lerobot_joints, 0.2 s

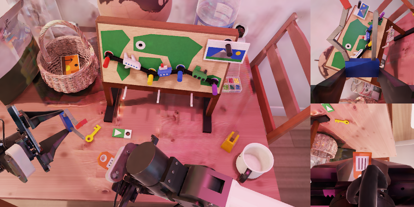R joints 66 84 80 -39 6 -3, 186 67 257, 38 62 -69, -90 43 -10, 34. L joints 8 48 41 -5 57 69, 275 196 312, 64 -76 -12, -47 -26 -85, 48. Camera 0 4 849, 52 -3 -85, -1 -100 3
{"right_j1.pos": 65.9, "right_j2.pos": 84.1, "right_j3.pos": 79.5, "right_j4.pos": -39.0, "right_j5.pos": 6.0, "right_j6.pos": -3.4, "right_grip.pos": 38, "left_j1.pos": 8.5, "left_j2.pos": 48.0, "left_j3.pos": 41.4, "left_j4.pos": -4.9, "left_j5.pos": 57.5, "left_j6.pos": 69.0, "left_grip.pos": 54}

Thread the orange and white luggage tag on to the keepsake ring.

{"right_j1.pos": 72.7, "right_j2.pos": 81.2, "right_j3.pos": 78.8, "right_j4.pos": -34.6, "right_j5.pos": 17.0, "right_j6.pos": 7.2, "right_grip.pos": 0, "left_j1.pos": 8.5, "left_j2.pos": 48.0, "left_j3.pos": 41.4, "left_j4.pos": -4.9, "left_j5.pos": 57.5, "left_j6.pos": 69.0, "left_grip.pos": 6}
